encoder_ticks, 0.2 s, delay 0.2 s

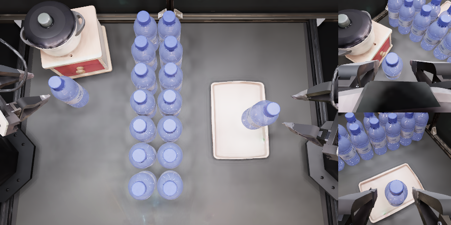R joints -16 -52 54 -9 44 12, 96 -249 203, 30 64 -71, 90 -44 -1, 56. L joints 31 -52 55 13 43 -16, 154 276 196, 46 -53 -71, -76 -65 0, 55. Camera 6 -6 688, 18 1 -98, -1 -100 -1
1862,1454,2664,1942,2550,2180,56,2400,1461,2676,2191,2533,1861,55

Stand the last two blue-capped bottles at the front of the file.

1836,1472,2682,1963,2508,2149,56,2438,1486,2694,2164,2483,1902,56
